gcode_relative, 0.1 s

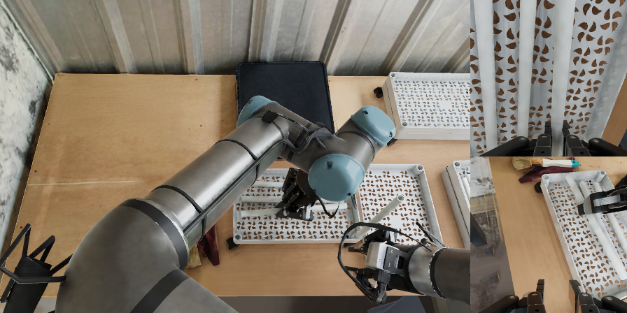R 273 -207 119, 29 33 -90, 93 -32 18, 32. L 401 -81 63, -18 42 -89, -98 -5 18, 13. Camera 120 52 878, 46 -3 -89, -3 -100 2

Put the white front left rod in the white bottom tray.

T1 G91 G1 X0.5 Y-3.5 Z1.4 A0.9 B0.1 C-0.2 S31.9
T2 G91 G1 X0.0 Y0.0 Z0.0 A0.0 B0.0 C0.0 S2.7
